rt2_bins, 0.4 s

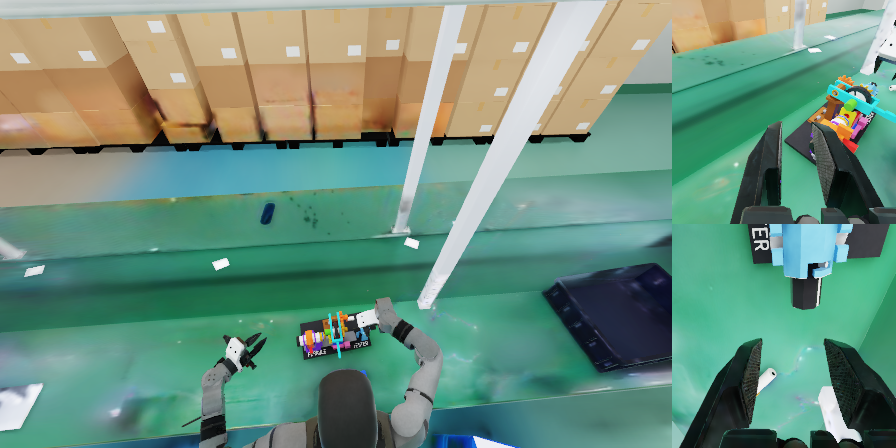R 334 -160 115, 6 -7 -100, 100 7 6, 43. L 280 252 234, 73 -64 -23, -66 -75 0, 20. Camera -47 25 1129, 66 -4 -75, -7 -100 -1

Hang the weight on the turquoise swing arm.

0 100 130 130 173 137 138 118 128 128 128 128 128 128 195
